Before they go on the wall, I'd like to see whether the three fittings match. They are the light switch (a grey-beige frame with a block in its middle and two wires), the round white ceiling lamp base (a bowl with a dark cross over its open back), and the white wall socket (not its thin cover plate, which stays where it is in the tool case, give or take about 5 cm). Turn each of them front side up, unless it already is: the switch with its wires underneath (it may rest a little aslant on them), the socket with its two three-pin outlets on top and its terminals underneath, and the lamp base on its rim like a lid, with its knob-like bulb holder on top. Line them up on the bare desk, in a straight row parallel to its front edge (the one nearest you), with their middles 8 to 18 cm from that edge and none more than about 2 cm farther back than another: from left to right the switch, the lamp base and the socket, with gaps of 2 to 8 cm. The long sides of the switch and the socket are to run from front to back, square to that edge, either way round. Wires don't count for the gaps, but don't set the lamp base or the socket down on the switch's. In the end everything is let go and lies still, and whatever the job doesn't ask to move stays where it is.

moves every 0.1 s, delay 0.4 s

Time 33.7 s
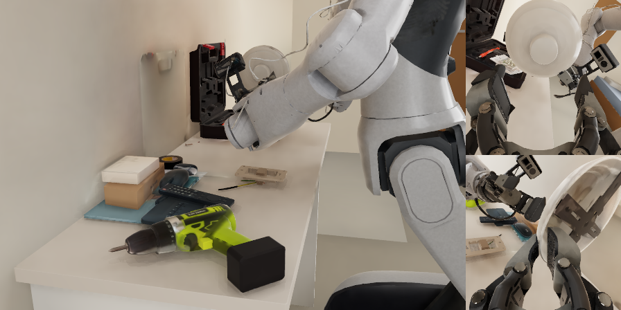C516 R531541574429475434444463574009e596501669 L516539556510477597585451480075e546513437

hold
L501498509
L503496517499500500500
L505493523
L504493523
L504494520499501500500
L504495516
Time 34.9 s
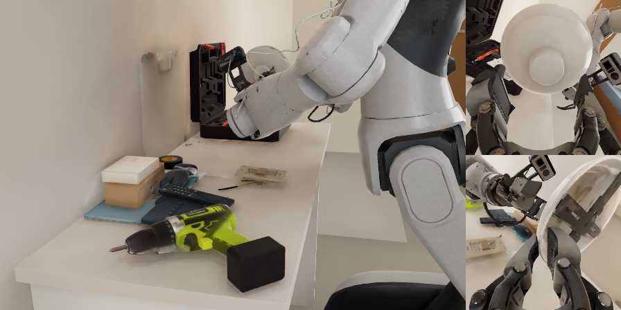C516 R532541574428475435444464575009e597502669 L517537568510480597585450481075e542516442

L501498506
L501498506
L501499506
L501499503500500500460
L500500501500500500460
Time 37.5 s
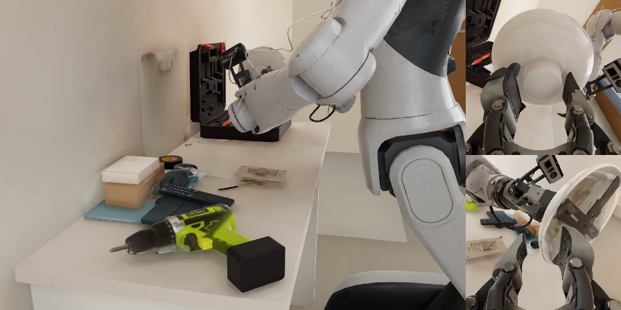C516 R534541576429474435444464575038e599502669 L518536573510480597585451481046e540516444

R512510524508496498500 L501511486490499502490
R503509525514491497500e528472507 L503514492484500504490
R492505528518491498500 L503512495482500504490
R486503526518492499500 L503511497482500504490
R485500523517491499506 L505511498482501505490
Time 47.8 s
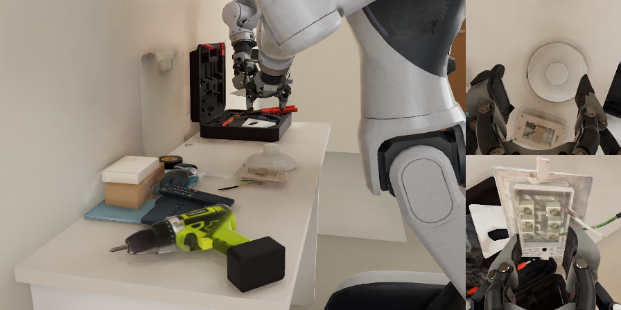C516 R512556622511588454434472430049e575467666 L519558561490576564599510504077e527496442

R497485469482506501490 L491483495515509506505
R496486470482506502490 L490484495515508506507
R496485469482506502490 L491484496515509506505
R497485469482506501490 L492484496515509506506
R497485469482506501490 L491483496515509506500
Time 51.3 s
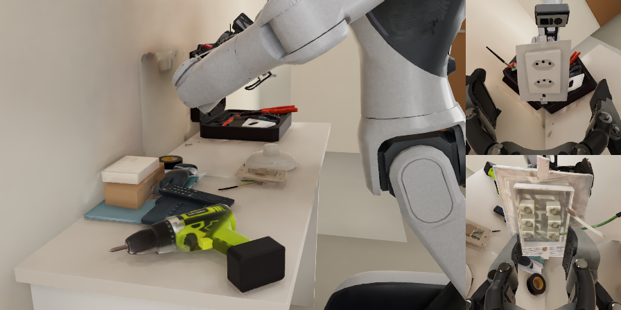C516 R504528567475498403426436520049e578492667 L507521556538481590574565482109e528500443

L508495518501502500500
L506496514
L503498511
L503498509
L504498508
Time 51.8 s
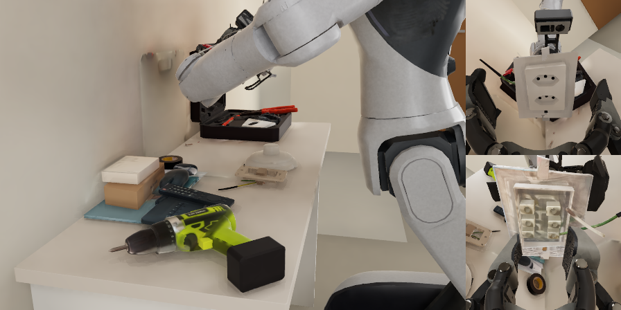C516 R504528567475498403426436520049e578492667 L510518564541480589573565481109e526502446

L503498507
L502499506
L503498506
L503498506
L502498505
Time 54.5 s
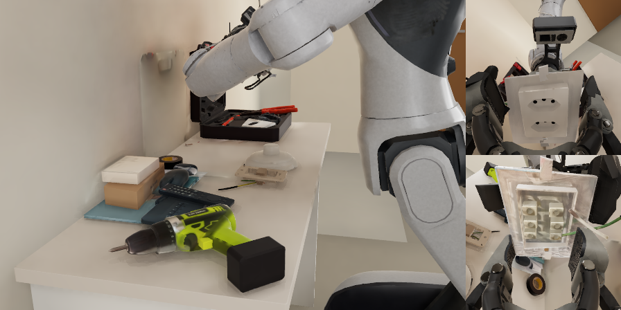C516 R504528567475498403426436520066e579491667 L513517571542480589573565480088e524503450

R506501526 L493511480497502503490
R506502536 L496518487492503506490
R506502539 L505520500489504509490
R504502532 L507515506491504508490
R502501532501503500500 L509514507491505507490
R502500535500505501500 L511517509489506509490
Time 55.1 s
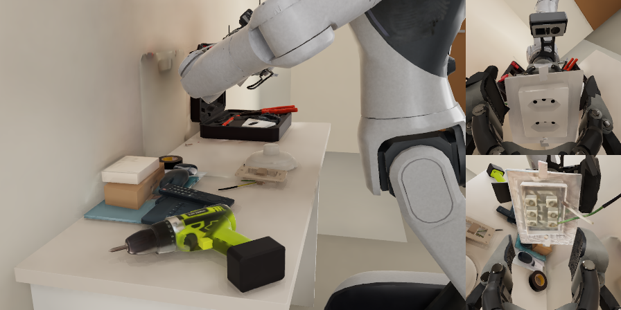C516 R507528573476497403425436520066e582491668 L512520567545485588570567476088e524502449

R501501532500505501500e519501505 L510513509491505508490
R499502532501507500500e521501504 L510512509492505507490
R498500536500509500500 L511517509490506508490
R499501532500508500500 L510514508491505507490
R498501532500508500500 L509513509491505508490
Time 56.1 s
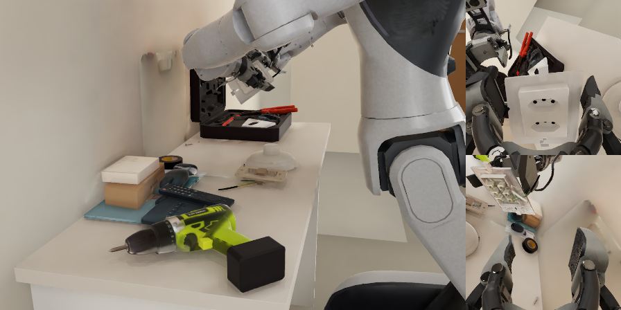C516 R509528604461497408430436532066e599488673 L521537574557530577543569441088e517496457

R499501531501507501500 L511514509490506508490
R499500533501508501500 L512521511487507511490
R499501523501506500500 L515522514487508512490
R499501509 L514523513486508512490
L514523513486507512490
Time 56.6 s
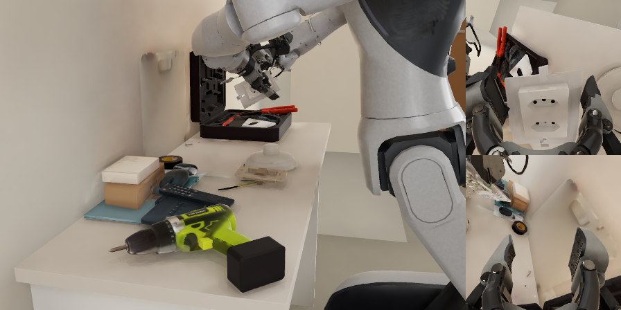C516 R508528619449497414434436541066e606486674 L526545579558550565528562427088e513494465

L514523513486507512490e493481544
L514523513486508511490e495477549
L512524511485508513490
L512524512485508513490
L514522513486508511490e511480558
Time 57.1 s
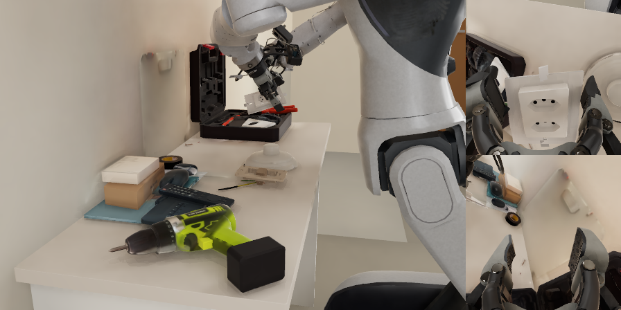C516 R508529626445498417437436544066e608485674 L533557585552575542506545411088e510491482

L513522513486508512490e517471564
L509524511485508514490
L507529509488506512490
L505534508491505509490
L503531505492503506490e527507534
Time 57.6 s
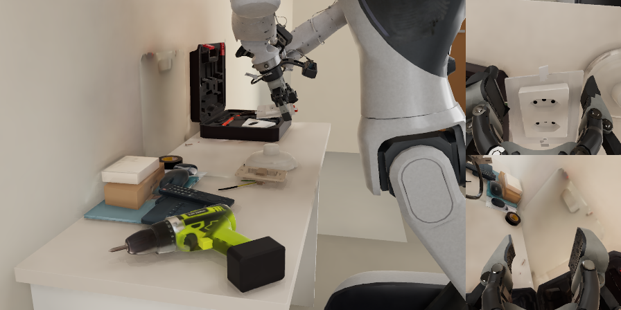C516 R508529626444498417437436544066e608485674 L541569591539591514487521403088e512483508

L503527502496502503490e520508522
L499524500
L498521498
L501517499
L501512499
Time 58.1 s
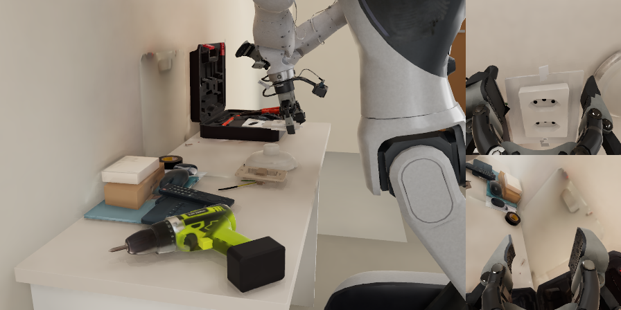C516 R508529626444498417437436544066e608485674 L545583596525597495476501403088e524479531

L500510499
L500509500
L500509500
L501507500
L501506500
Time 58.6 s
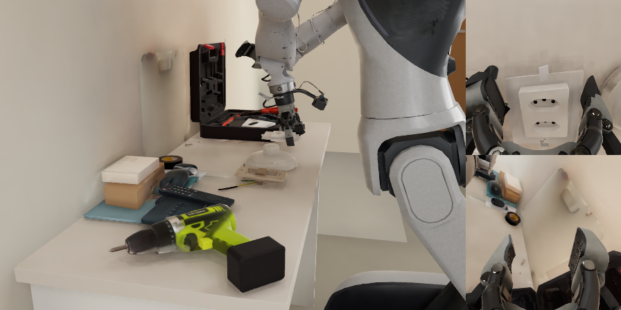C516 R508529626444498417437436544066e608485674 L545591595524597494475500403088e528484534

L501506500
L501506500
L502504500499499499520
L502502500499499499520
L502500501500499500518
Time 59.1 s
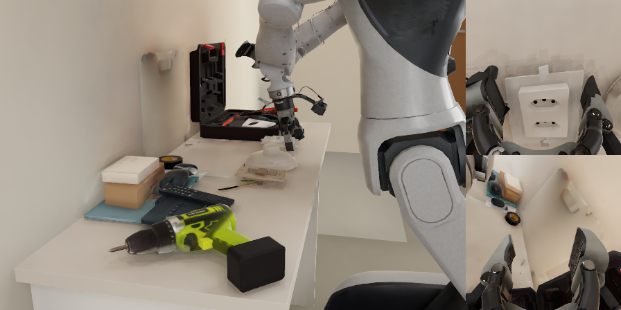C516 R508529626444498417437436544066e608485674 L544595595523597494475500403088e529488534

L501500500
hold
hold
hold
hold
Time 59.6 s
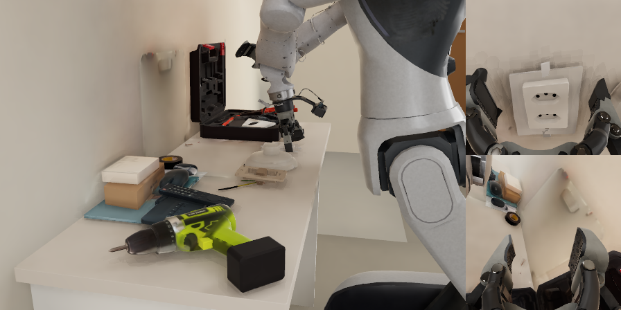C516 R508529626444498417437436544066e608485674 L544596596523597494476500403107e529490534

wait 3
L500484500
L500468500
L497451502
L496444501
L494448501
L495456500
L496475500
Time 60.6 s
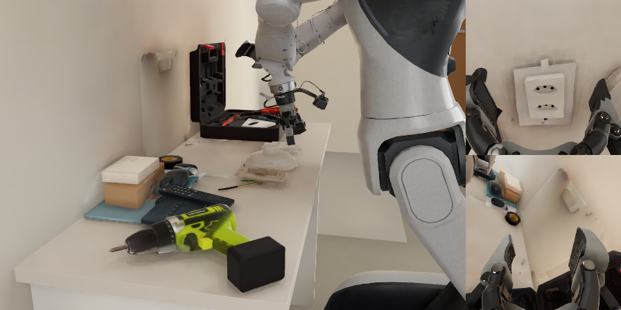C516 R508529626444498417437436544066e608485674 L546588595525597494477500403107e527484532

L497491500
hold
hold
hold
hold
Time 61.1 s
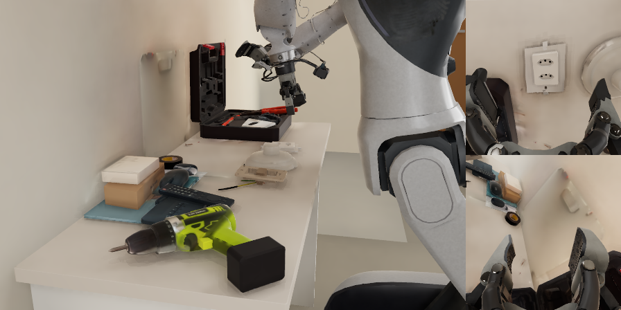C516 R508529626444498417437436544066e608485674 L545569596524597494476500403107e524466532

hold
hold
hold
hold
hold
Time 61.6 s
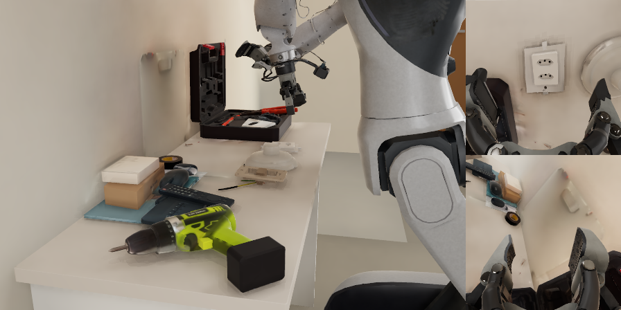C516 R508529626444498417437436544066e608485674 L545569595524597494476500403107e524466532

hold
hold
hold
hold
hold
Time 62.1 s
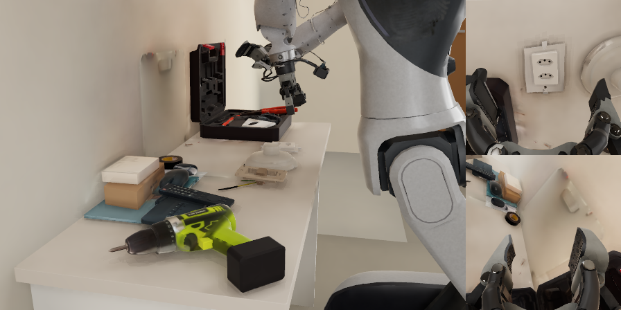C516 R508529626444498417437436544066e608485674 L545569595524597494476500403107e524466532

done
